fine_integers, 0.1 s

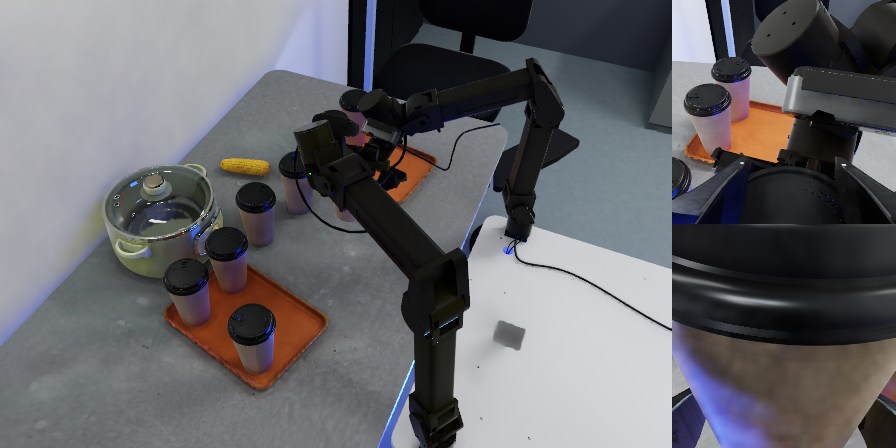R 324 -20 243, 15 92 -35, 99 -16 -2, 71. L 325 -38 346, 10 -93 -35, -99 -11 1, 46. Camera -51 839 1111, 30 -63 -72, -90 -43 0
32369,-2012,24267,-16146,-13530,-11010,7089,32523,-3820,34553,15700,-13917,10755,4558

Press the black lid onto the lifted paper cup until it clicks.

32391,-1983,24574,-16027,-13548,-11096,3078,32663,-3702,32965,15961,-13813,10544,4444
